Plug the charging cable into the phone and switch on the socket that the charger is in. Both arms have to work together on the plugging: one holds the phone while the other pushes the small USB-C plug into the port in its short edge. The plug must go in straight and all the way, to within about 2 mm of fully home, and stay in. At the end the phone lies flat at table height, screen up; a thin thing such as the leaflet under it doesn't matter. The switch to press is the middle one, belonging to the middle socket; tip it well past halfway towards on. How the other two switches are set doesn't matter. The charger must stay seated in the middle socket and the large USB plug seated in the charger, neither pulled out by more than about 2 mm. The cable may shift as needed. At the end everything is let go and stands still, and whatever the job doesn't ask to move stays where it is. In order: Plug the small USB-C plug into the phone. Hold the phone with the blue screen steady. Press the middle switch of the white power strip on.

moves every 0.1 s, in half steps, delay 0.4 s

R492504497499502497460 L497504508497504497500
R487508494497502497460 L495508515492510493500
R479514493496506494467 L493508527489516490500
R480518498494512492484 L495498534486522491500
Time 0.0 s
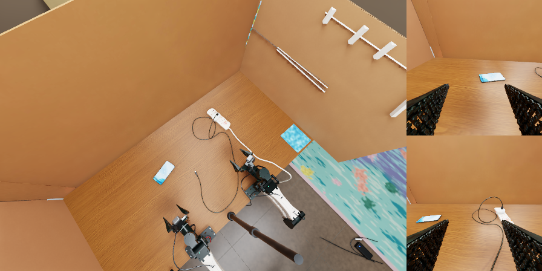C571 R551773316427499568568509573096 L455782237431512571572500569096

R477518501493516489493 L498484546486530491500
R480518504491522489500 L495470553485534493500
R475516505490524486500 L492466563483540494500
R473506504491526489500 L491466566481542494500
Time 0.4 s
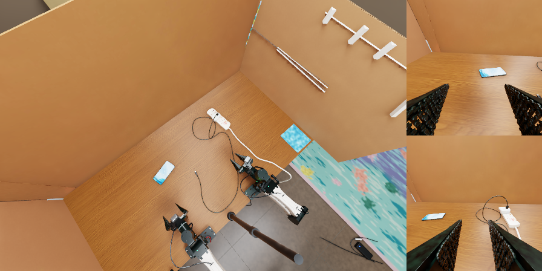C571 R547774313424502565565509576045 L453787239434523572574500568096

R473492504492528493500 L490464568480544496500
R470476503492528497500 L490464568478544497500
R468474502491528501500 L488466568477544499500
R462474500489526503500 L481462570480544504500
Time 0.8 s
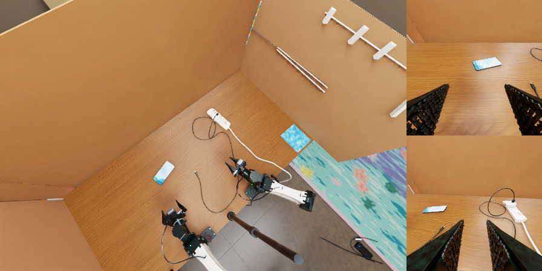C571 R540781309425513565566505575042 L452790245448540575582499557096

R461478498489526503500 L481466570479544506500
R456478494488524504500 L481472570479544506500
R454488491488522504500 L481478572477546507500
R453492491488520504500 L482482574478546510500
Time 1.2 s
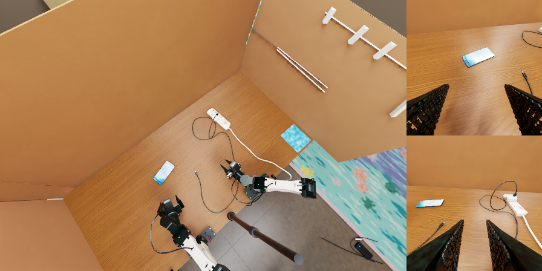C571 R533784306432524569571501570042 L450792254469559574592498540096

R451500488486520504500 L480488573477546511500
R447500487485520506500 L479492571477546513500
R446506486485520508500 L476500572476544515500
R444512486487518508500 L472508571477544518500
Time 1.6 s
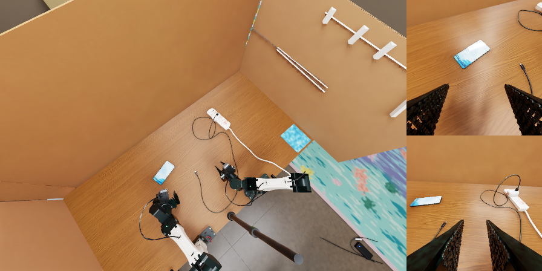C571 R525787304440534572576498565042 L447793262487574566598498521096

R444518484485518506500 L471516568475542519500
R443522481486518504500 L470520566475542519500
R439522480485518506500 L467524567474542521500
R437524479487518508500 L467526567474542523500
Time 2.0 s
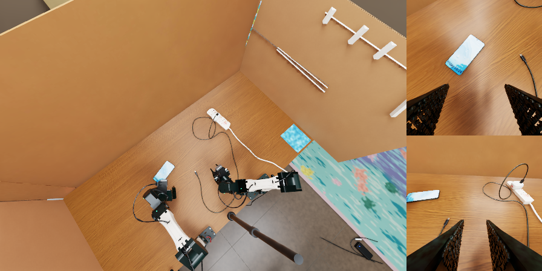C571 R518793301447543573580497560042 L445796271502585553600498499096

R437526481487516508500 L467528567475540525500
R439526480487516508500 L469528563475540525500
R454512485489512509500 L472514546485528520500
R457510484489510509500 L474512542487526519500
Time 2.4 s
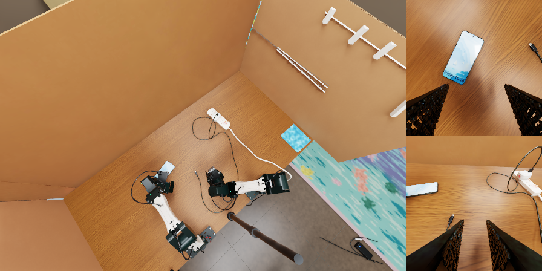C571 R510800297455552573583495555042 L441802279508593536598500478096

R456510486489510507500 L476506541487524519500
R457512484490508505500 L477508543488524517500
R461512485492508506500 L483510539489522515500
R463506486494506506500 L485508533491518514500
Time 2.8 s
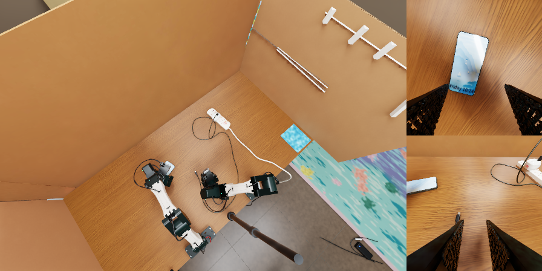C571 R504806295461557572586496550042 L438808287506598520592503461096

R466504487494506506500 L484504529494516513500
R470502488494504504500 L487502527496514511500
R470502488494504504500 L489502526496514511500
R470502488494504504500 L491504527494512511500
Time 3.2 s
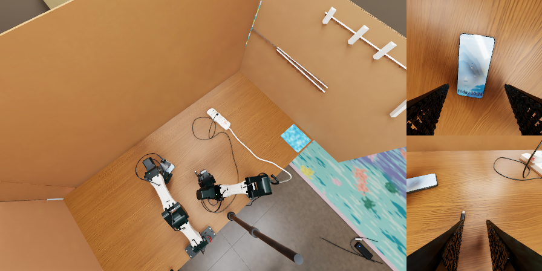C571 R500810293464560571588497547042 L435810292502599512587504451096

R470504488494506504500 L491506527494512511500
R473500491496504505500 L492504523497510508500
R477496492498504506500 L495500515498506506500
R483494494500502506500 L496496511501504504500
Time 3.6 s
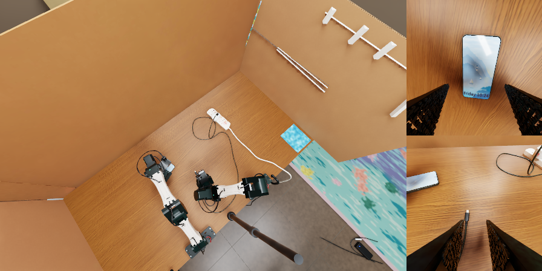C571 R497811292466563570589497546042 L433811294498600508583506445096

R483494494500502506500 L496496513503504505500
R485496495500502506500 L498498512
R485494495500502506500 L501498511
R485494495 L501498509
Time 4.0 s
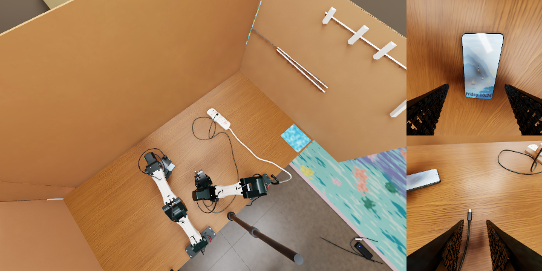C571 R496812291467564569589498545042 L433812296496600505581506442096

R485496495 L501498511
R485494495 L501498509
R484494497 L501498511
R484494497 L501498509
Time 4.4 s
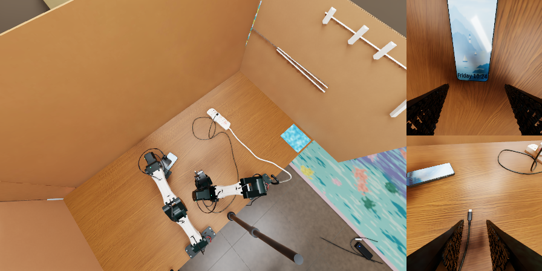C571 R496812291467564569589498545042 L432812296496600505581506442096

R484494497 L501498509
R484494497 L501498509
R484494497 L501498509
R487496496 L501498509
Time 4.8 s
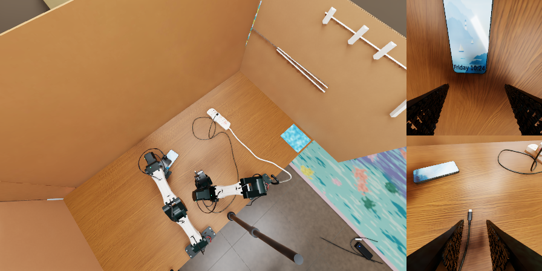C571 R496812291467564569589498545042 L432812296496600505581506442096

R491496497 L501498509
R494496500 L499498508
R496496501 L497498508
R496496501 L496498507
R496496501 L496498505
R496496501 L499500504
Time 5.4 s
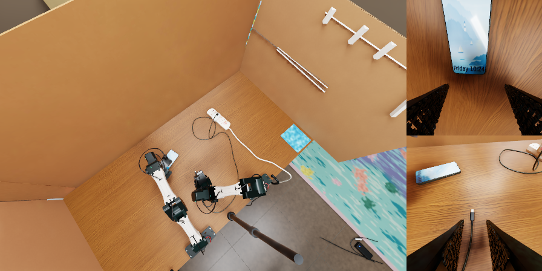C571 R494812291466564569590499545042 L433812296495600505580506441096

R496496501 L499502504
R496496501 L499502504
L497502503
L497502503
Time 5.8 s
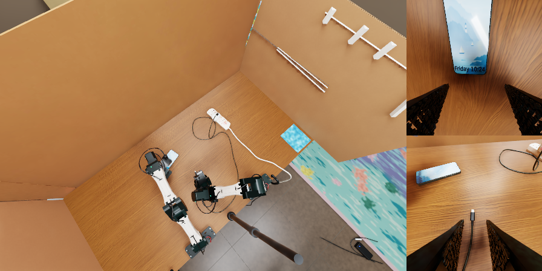C571 R494812291466564569590500544042 L433812296495600505580507441096

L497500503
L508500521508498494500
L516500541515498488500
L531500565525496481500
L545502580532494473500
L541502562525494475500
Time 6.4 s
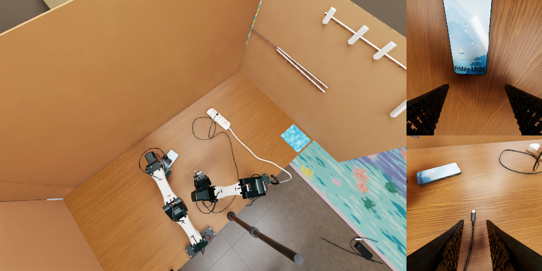C571 R494812291466564569590500544042 L433812297495600505580507441096

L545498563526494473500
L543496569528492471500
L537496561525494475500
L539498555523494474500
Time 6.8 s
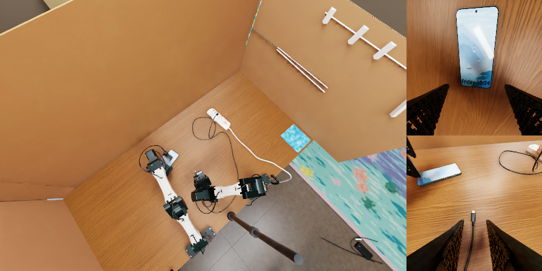C571 R494812291466563569590500544042 L436812305500599517581510442096

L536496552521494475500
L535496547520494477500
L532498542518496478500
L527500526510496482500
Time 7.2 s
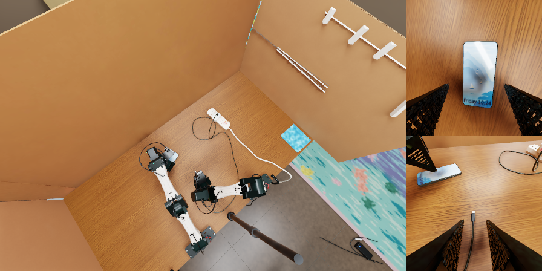C571 R494812291466563569590500544042 L440812315508595529582510444096

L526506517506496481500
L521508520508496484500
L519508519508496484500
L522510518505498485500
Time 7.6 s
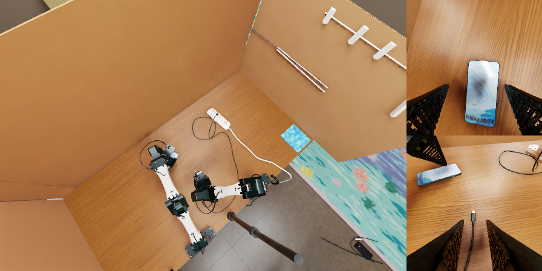C571 R494812291466563569590500544042 L443811322514591540584511447096

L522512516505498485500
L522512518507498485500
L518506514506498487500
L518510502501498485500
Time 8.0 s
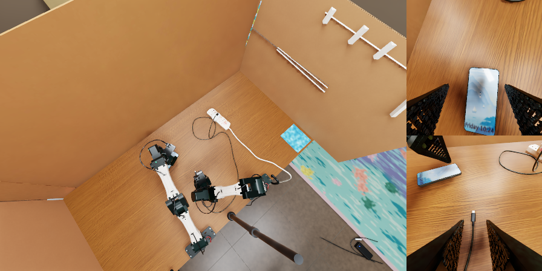C571 R494812291466563569590500544042 L445810326516588544585510448096

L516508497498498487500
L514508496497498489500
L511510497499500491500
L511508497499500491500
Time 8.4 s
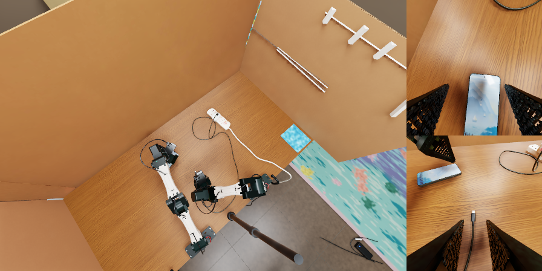C571 R494812291466563569590500544042 L446811329518586547585511449096

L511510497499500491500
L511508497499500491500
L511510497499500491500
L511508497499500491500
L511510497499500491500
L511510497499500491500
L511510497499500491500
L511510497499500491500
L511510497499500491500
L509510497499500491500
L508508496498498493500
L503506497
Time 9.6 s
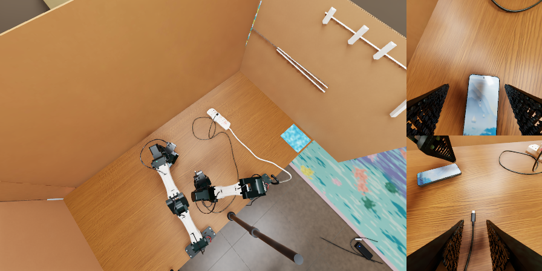C571 R494812291466563569590500544042 L447811329519586548586510449096

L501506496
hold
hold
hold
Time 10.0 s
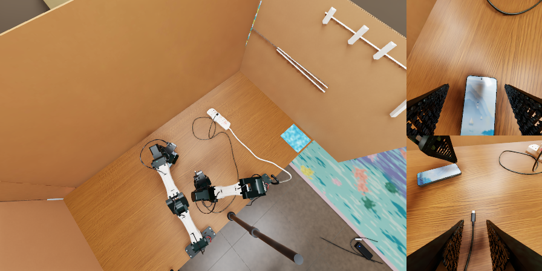C571 R494812291466563569590500544042 L448812329521585547586507449096

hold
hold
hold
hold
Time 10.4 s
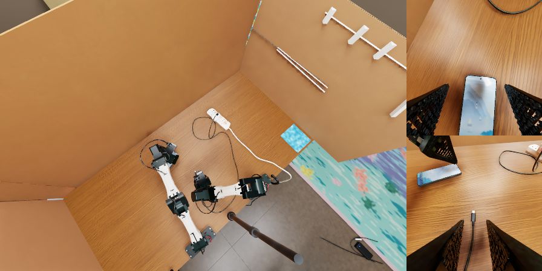C571 R494812291466563569590500544042 L448812328522586547586506449096

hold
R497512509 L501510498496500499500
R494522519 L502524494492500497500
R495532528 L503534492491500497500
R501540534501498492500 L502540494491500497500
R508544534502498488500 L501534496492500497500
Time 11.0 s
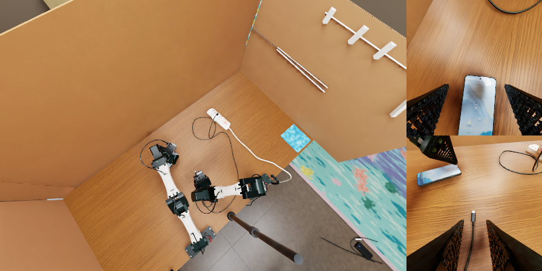C571 R493812291465563569590501544042 L448812328522586547586506450096

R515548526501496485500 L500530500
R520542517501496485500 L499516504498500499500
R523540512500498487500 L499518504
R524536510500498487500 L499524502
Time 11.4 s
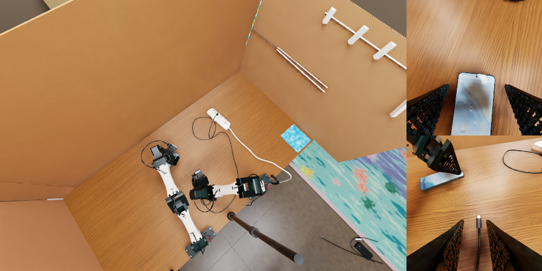C571 R489814293462561570590506544042 L449819326525588542586500450096

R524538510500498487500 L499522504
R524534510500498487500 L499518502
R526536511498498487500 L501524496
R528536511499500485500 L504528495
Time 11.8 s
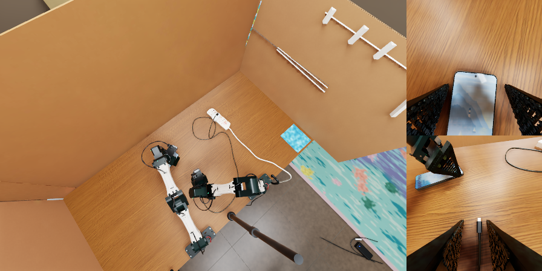C571 R488817295462561570590504544042 L449822326525588540586498450096

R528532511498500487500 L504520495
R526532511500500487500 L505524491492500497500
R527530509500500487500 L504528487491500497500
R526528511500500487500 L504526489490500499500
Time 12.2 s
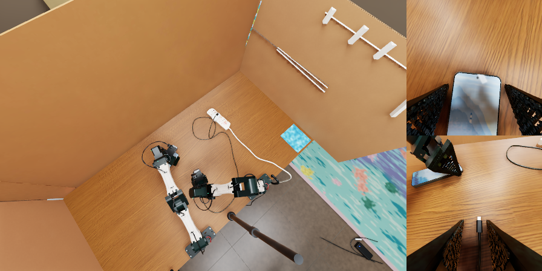C571 R489820295463561570589503545042 L449824326525588542586500450096

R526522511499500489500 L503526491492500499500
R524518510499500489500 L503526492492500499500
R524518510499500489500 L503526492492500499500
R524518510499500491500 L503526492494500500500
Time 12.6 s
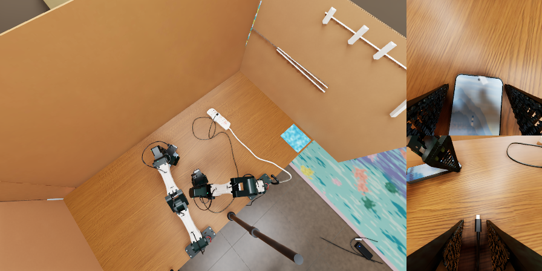C571 R489822295464562570589502545042 L449824327525587543586500449096

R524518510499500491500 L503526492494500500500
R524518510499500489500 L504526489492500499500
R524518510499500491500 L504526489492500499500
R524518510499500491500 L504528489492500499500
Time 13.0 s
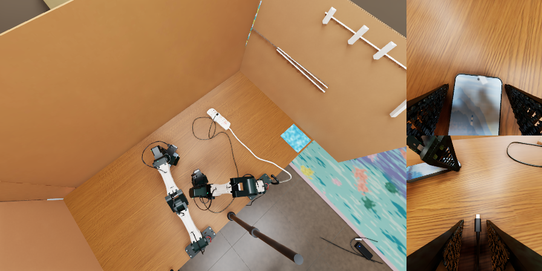C571 R489822295464562570589501545042 L449824327525587542586500449096

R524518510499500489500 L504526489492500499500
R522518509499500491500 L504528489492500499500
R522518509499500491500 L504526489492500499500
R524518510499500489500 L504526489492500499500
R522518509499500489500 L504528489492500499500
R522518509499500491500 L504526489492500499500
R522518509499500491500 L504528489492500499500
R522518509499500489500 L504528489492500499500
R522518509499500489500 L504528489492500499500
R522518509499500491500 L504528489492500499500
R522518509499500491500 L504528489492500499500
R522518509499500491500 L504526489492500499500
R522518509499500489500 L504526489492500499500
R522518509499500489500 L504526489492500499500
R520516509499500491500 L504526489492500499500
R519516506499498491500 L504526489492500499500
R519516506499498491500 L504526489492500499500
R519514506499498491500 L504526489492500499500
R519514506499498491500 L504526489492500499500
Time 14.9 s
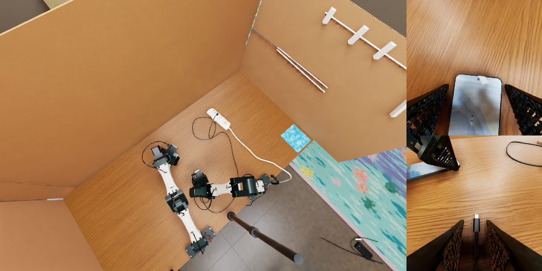C571 R490823295465562570590501544042 L449824327525587542586500449096

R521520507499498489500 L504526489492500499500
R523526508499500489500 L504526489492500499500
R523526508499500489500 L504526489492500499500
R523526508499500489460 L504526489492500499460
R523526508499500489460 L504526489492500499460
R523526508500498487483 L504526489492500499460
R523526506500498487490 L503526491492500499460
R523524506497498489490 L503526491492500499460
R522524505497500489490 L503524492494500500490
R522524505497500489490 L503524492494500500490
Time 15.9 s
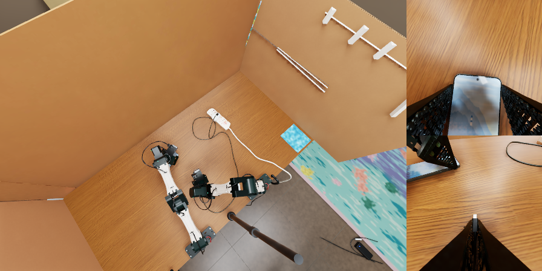C571 R490823295465562570590501544010 L449824327525587542586500449077

R522524505497500489490 L503524492494500500490
R522524505497500489490 L503526491492500499490
R522524505497500489490 L503526491492500499490
R520524504497500489490 L503524492494500500490
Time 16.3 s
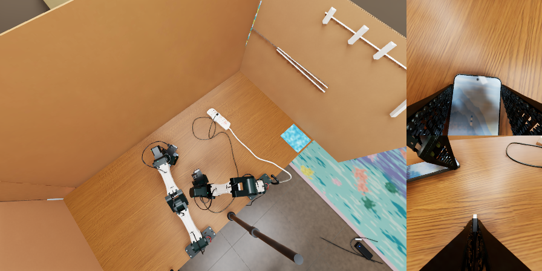C571 R490823295464562570589501545010 L449824327525587542586500449077

R520524504497500489490 L503524492494500500490
R520524504497500491490 L503524492492500499490
R520524504497500489490 L503526491492500499490
R522524505497500489490 L503524492494500500490
R520524504497500489490 L503524492494500500490
R520524504497500489490 L503526491492500499490
R520524504497500489490 L503526491492500499490
R520524504497500489490 L503524492494500500490
R517498512499496496490 L500512494496494499490
R515472518500492500490 L498500493500486500490
R525460527501488498490 L499502485498478499490
R524446531501484498490 L498502480494472498490
R506440521499478502490 L495502477492464497490
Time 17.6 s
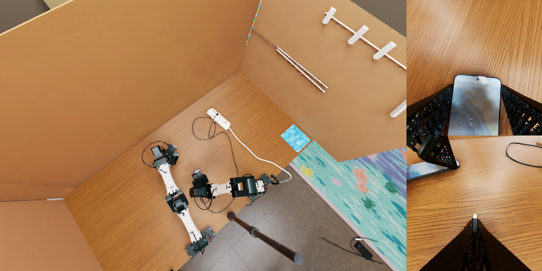C571 R490823295464562570589501545010 L449824327525587542586500449077

R489434513500474506490 L494502475492460499490
R485446508500470506490 L491502470489454501490
R487458508501466504490 L488502465487448500490
R488466511501464503490 L485500461487442500490
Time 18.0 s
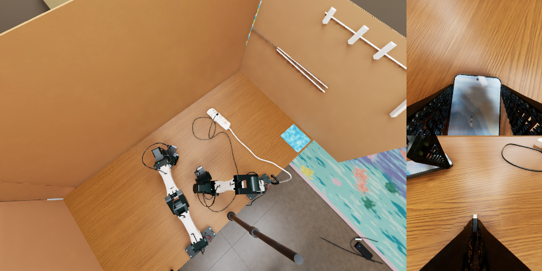C571 R495822300464563569588497548010 L449824327522586547590500457077

R486466510502462501490 L482498458490436499490
R483464507501460503490 L477500455490432499490
R481462506503458505490 L475500454488430498490
R482462504503456505490 L473500453487428500490
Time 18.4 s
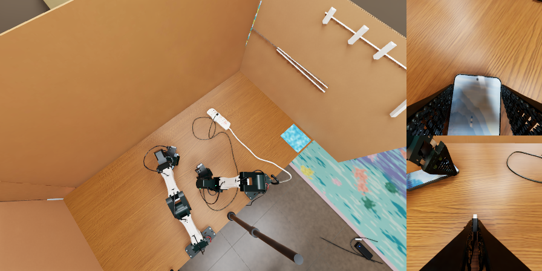C571 R495818303455563563581499559010 L450824325514585551596500473077

R482462504503456505490 L473500453489428501490
R479460501502454507490 L471500453491428501490
R475458500501454509490 L469498452491428501490
R475458498501454509490 L468498450493428502490
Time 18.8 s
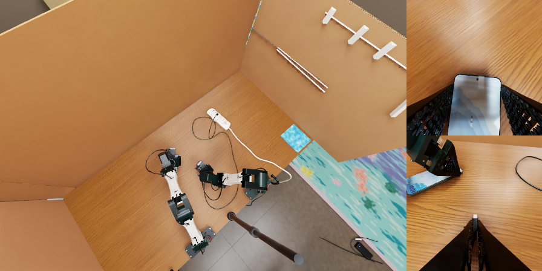C571 R495818307446564555570498571010 L450824322501586552600499500077

R474458496503454509490 L468498450493428502490
R474454496503454511490 L469498448493428502490
R472454495503454511490 L468498450495428503490
R470452496503454511490 L471498448495428503490
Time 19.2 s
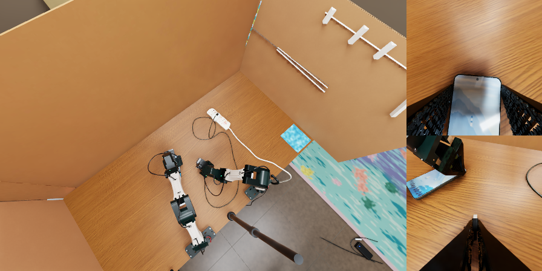C571 R494818310438565544557498582010 L450824319487587548596498529077

R466450495504454514490 L471498446495428503490
R461448498504454514490 L474498445495428503490
R458448499504454514490 L475496448497430501490
R458452499504454514490 L474496451499430504490
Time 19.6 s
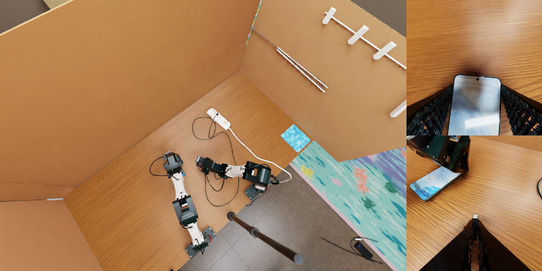C571 R493819312432566532541499591010 L448824316473587541583499556077

R459460497504454514490 L471496455499430504490
R461464496503454511490 L469496458498432506490
R461462496503454511490 L470496465499432508490
R459458497504454514490 L468496468501434511490
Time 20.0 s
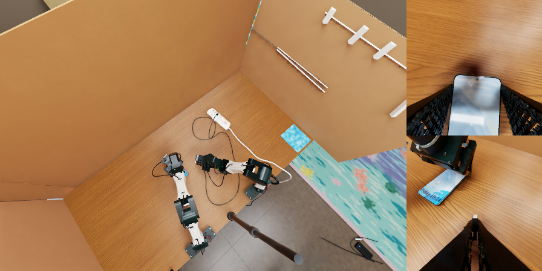C571 R491816314427565519525500597010 L447824311463588529562499579077

R459456497504454514490 L468498470500434513490
R461458498504454514490 L466498470500434513490
R461458498503454516490 L466498470502434513490
R461456498505454516490 L466500470502436513490
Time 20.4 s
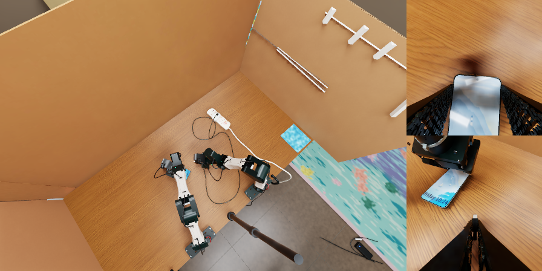C571 R489816315425566504507501600010 L447824305459590515535501594077

R461456496505454516490 L466500468503436511490
R459456497504454518490 L468500470503436511490
R458456499504454518490 L468500468503436511490
R463456498504456518490 L467502472503438511490
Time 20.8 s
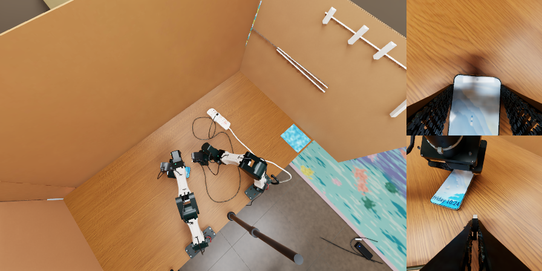C571 R485816316425566489488503599010 L445824301456590499505503600077

R463454498504458520490 L465502472503440509490
R465466499504462520490 L466502474503444509490
R466478501504464520490 L466502476506448508490
R475480498504474518490 L470504484506464508490
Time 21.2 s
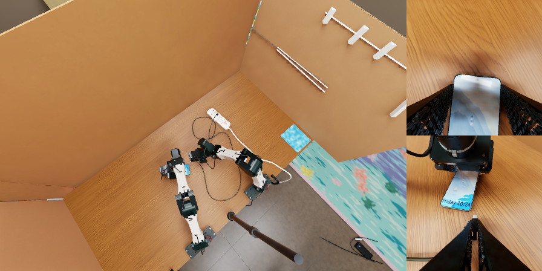C571 R482816316429566474470505595010 L444824297457589485476505597077

R477482499503478518490 L475504487504470506490
R477478499501480517490 L477502488503474505490
R476480503501482515490 L477502488501474503490
R480478502501486515490 L478502489501480503490
